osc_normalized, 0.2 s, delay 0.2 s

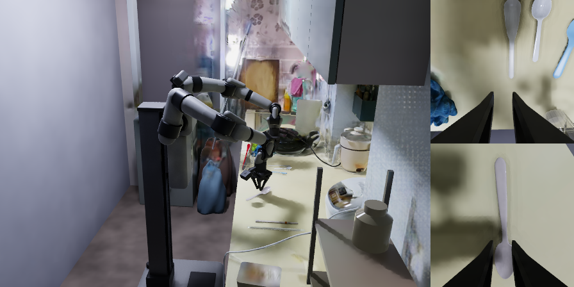R 423 -78 42, 0 0 -100, -67 74 0, 20. L 503 302 93, 1 0 -100, -7 -100 0, 21. Base. Camera 373 -1774 882, -9 94 -34, 100 10 0

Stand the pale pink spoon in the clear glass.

[0.005, -0.008, -0.026, -0.009, -0.008, 0.020, 0.52, 0.000, 0.005, -0.001, 0.009, 0.000, 0.000, 0.52, 0.000, 0.000, 0.000]
